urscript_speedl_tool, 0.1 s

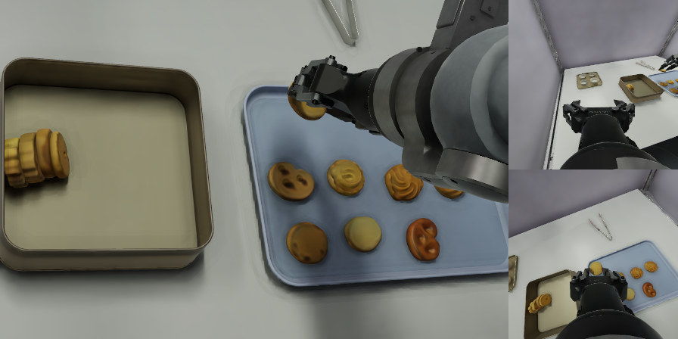R 280 607 370, -4 89 46, 97 14 -19, 39. L -185 530 121, 4 59 81, 100 3 -8, 102. Camera 702, 31 86 40, 94 -34 0

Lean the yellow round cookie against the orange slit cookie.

speedl(in_tool([0.002, 0.014, 0.007, -0.01, 0.02, -0.02]), a=5) # right
rq_move(166) # right
speedl(in_tool([0.000, 0.000, 0.000, 0.00, 0.00, 0.00]), a=5) # left
rq_move(0) # left
